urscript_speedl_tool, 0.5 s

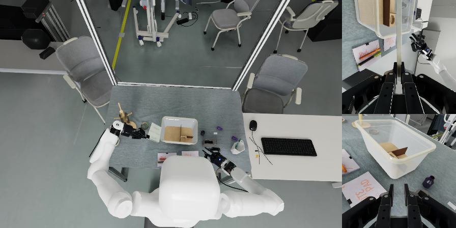R 267 1175 359, -56 48 68, 68 -19 71, 23. L -127 1054 406, 87 48 -11, 49 -87 4, 8. Camera 1291, 2 88 48, 100 -2 0

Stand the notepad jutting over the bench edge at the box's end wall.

speedl(in_tool([0.038, -0.107, 0.084, 0.28, -0.28, -0.19]), a=5) # right
rq_move(186) # right
speedl(in_tool([0.058, 0.072, 0.068, 0.69, -0.10, 0.04]), a=5) # left
rq_move(255) # left
